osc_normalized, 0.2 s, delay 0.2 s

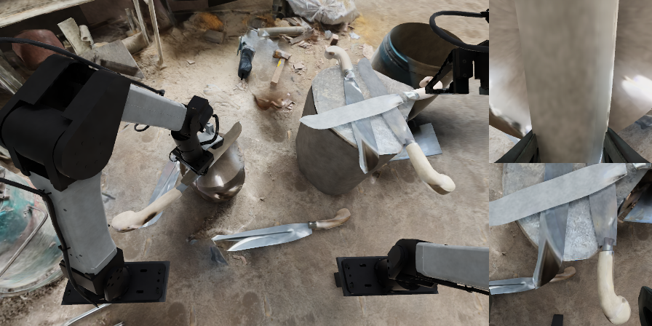R 275 -347 554, 45 1 -89, 0 -100 -1, 98. L 310 156 196, 2 -5 -100, -63 -78 3, 45. Camera -23 45 820, 49 -4 -87, -3 -100 3

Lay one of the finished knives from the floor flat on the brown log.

[0.000, 0.000, 0.000, 0.000, 0.000, 0.000, -1.00, 0.001, -0.014, -0.032, 0.000, 0.001, -0.001, 1.00]
